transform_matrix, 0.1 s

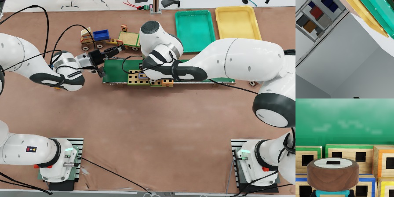R 409 15 155, -2 -2 -100, -1 -100 2, 32. L 514 171 250, 42 -91 0, 64 29 -71, 43. Camera -22 4 1024, 31 4 -95, 1 -100 -4
right matrix: 1.000 -0.007 -0.019 0.409 -0.008 -1.000 -0.018 0.015 -0.019 0.018 -1.000 0.155; gripper: 0.032
left matrix: -0.644 0.641 0.418 0.514 -0.296 0.295 -0.908 0.171 -0.705 -0.709 0.000 0.250; gripper: 0.043

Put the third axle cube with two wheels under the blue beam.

right matrix: 1.000 -0.007 -0.019 0.409 -0.008 -1.000 -0.019 0.013 -0.018 0.019 -1.000 0.150; gripper: 0.000
left matrix: -0.644 0.641 0.418 0.514 -0.296 0.294 -0.909 0.171 -0.706 -0.709 0.000 0.250
